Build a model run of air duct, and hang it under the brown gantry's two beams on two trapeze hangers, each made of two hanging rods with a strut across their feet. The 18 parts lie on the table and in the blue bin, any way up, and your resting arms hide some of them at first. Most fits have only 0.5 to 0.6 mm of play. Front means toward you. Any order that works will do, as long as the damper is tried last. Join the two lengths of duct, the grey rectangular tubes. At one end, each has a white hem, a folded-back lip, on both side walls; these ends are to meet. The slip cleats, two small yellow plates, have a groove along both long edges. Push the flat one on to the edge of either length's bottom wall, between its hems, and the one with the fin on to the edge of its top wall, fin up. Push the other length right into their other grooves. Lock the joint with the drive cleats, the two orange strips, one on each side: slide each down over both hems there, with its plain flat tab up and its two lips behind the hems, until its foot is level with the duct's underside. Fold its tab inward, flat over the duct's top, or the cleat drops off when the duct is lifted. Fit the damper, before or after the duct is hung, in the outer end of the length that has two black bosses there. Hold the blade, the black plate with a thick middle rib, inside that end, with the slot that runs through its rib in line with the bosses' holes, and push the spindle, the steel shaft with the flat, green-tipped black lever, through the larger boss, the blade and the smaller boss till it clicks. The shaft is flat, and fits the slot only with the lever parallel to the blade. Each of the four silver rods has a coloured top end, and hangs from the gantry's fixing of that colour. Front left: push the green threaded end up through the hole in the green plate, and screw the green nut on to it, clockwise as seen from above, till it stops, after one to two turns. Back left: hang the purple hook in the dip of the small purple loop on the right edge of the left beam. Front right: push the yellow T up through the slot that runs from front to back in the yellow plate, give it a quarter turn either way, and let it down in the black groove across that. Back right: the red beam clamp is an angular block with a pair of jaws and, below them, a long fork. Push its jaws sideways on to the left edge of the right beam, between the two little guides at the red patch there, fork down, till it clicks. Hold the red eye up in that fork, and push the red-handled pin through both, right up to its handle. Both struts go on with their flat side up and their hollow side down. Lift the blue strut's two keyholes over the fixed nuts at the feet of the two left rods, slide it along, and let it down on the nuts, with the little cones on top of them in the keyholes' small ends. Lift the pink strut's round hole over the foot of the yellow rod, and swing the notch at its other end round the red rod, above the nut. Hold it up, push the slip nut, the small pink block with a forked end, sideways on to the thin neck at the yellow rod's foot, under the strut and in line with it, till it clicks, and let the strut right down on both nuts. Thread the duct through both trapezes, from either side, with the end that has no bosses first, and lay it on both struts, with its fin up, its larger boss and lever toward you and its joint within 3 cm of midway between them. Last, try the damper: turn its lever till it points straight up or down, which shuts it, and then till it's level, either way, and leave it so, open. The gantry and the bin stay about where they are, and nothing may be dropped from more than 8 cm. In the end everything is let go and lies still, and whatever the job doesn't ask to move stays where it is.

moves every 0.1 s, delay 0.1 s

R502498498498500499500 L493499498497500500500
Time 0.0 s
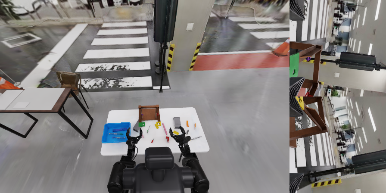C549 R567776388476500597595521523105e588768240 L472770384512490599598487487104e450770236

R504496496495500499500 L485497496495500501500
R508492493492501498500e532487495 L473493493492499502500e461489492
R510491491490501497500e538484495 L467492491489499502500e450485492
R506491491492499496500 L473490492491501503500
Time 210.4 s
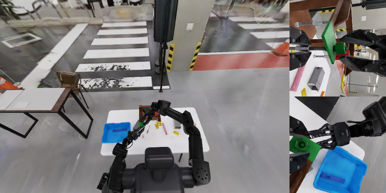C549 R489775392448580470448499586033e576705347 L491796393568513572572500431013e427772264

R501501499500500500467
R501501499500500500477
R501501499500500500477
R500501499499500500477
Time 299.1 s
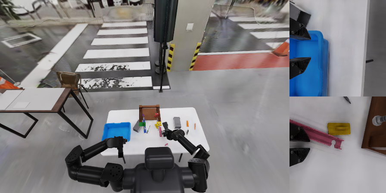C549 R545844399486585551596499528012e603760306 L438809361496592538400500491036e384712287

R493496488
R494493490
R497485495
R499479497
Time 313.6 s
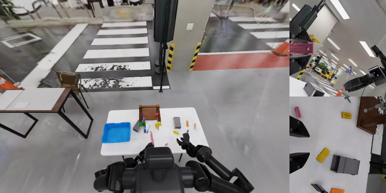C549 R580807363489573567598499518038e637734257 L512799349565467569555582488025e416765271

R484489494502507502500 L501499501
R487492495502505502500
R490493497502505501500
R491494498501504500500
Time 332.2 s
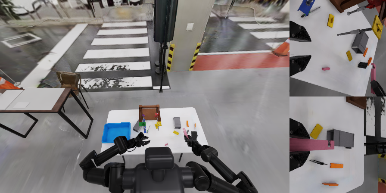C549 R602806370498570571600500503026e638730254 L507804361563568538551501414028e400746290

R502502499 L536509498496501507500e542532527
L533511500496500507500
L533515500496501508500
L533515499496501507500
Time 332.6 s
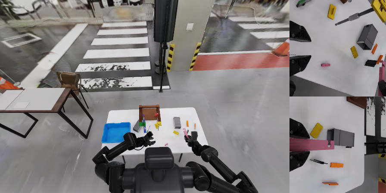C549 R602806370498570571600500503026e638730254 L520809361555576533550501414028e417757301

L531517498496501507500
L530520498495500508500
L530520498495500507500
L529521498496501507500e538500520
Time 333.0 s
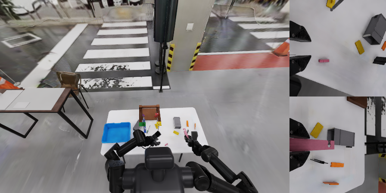C549 R603806370499570571600500502026e638729254 L531815360548583529550501414028e433762308

L527524499496501507500e536495521
L526523499496500507500
L522520499497500506500
L518517498498501505500e523491514
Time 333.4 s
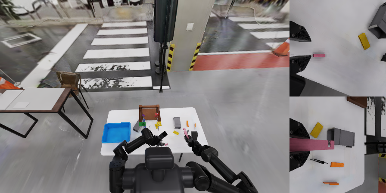C549 R603806370499570571600500502026e638730254 L543825360540589523550500413028e448761316

L513515500498500504500e516488516
L509512501499500504500
L508509500499501503500
L507506499
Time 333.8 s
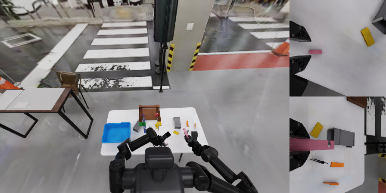C549 R603806370499570571600500502026e638730254 L547830360536591521550500414028e455758319

L505505501500500501500e505491510
L506505500500500502500e505489511
L503506502
L505506499499501502500
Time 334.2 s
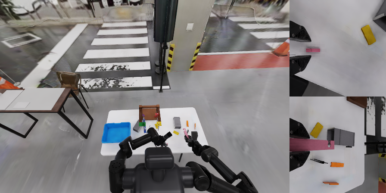C549 R603806370499570571600500502026e638730254 L549832360534592521550501414028e457756322

L505506498
L504503500
Le500496504
Le499496504
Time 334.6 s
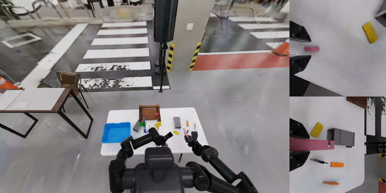C549 R603806370499570571600500502026e638730254 L550833360533592519550500413028e459755323

hold
hold
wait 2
L500502500
L500505501
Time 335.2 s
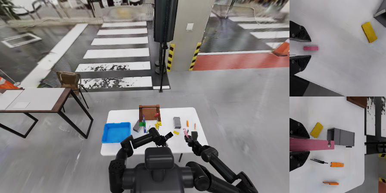C549 R603806370499570571600500502026e638730254 L550834360533592519550501413028e460754324

L502509501
L503512501
L504513500
L503512500
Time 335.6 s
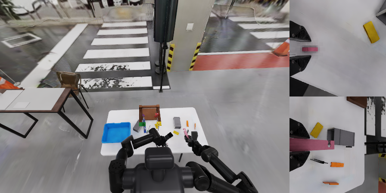C549 R603806370499570571600500502026e638730254 L551837361533592520550501413028e460754324

L502509499e502496504
L502507499e502496504
L501507502
L502507501
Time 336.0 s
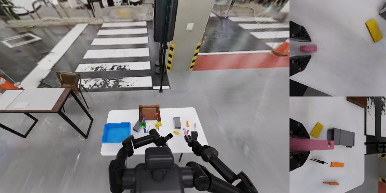C549 R603806370499570571600500502026e638730254 L551842361533593519550501413028e461754324

L503505499
L503505499
L503506499
L503504499500501500472
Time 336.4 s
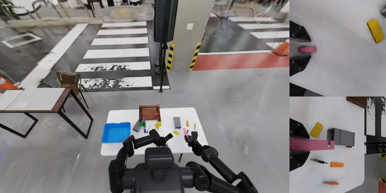C549 R603806370499570571600500502026e638730254 L552844361533592520550501413028e462754324

L502501499500501500472
L502499500500500500480
L501499500500500500491
L501499500500500500491
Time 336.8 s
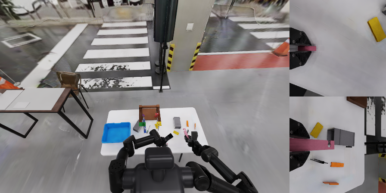C549 R603806370499570571600500502026e638730254 L552844361532593519549501413010e463754324

L501499499500500500491
hold
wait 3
L501495500
L501491500
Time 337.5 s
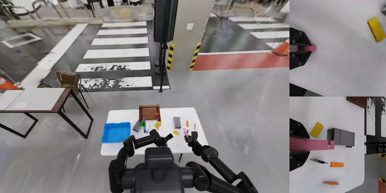C549 R603806370499570571600500502026e638730254 L552844361532593519549501413010e463754324

L499483501
L496477502500501499491
L485477503501505499491
L474479504501508500491
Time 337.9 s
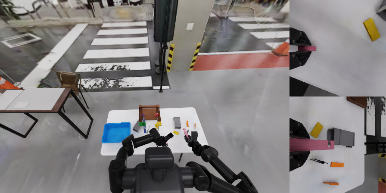C549 R603806370499570571600500502026e638730254 L551837360533592518548500412010e459752326

L466486503500511501491
L465490503501513500491
L464494503502512501491
L464495502501512501491
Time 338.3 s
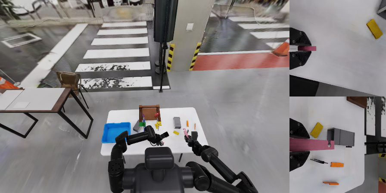C549 R603806370499570571600500502026e638730254 L536832361536593512531500405010e444744330

L465495502500514500491
L466496504501513501491
L465497502501513501491
L464497501501515500491
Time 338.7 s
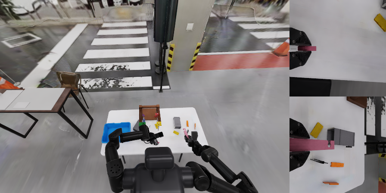C549 R603806370499570571600500502026e638730254 L524829361538592505512500401010e432736331

L467498502501512501491
L469498501500512501491
L466498501500515500491
L469500503501511501491
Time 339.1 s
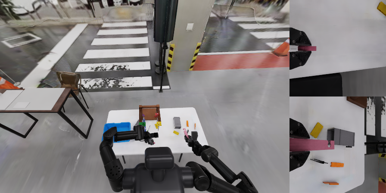C549 R603806370499570571600500502026e638730254 L513828361539592498495500400010e424729331

L470500502501512501491
L468499500500517500491
L472501503500510501491
L473502504500510502491
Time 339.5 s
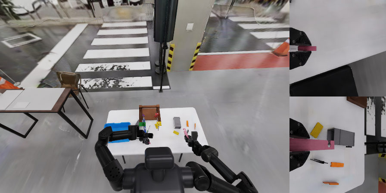C549 R603806370499570571600500502026e638730254 L501828361537592491475501403010e416723329

L470501502500516501491
L461503506501517501491e486498491
L462504504501518501491e489501492
L467505503500518500491
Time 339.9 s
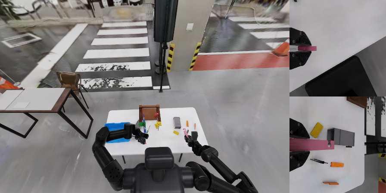C549 R603806370499570571600500502026e638730254 L488828361533593482450501413010e413721327

L469506504500518501491
L469507505500517501491
L472507504500518501491
L473509504500518501491
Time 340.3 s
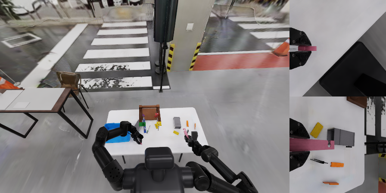C549 R603806370499570571600500502026e638730254 L477830361527593474428501430010e414722327

L475510503500518501491
L477512503500518501491
L479512503500518502491
L483513503501516502491
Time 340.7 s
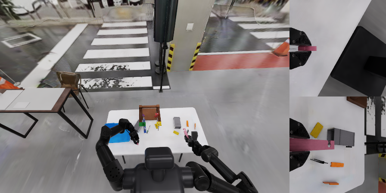C549 R603806370499570571600500502026e638730254 L470834362519593467412501453010e420725330

L486514503501514501491
L490515502500509501491
L494514502500504501491
L495511500
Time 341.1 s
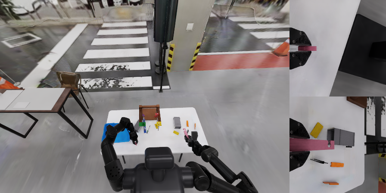C549 R603806370499570571600500502026e638730254 L467838363514593466406501465010e428729333

L496509500
L497508500
L497508499
L497507499
